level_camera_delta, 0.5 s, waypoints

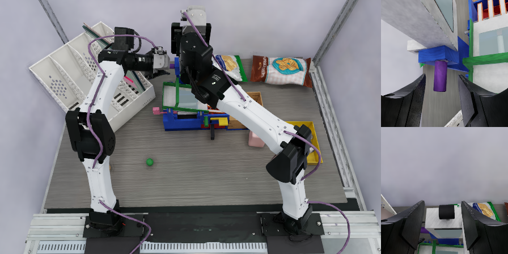R -17 528 615, -3 -4 100, 100 8 3, 51. L -100 718 655, 85 44 28, 2 52 -86, 44. Camera 964, -2 87 49, 100 2 0

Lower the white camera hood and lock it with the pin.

R501526509491500492501 L499500500500500500502
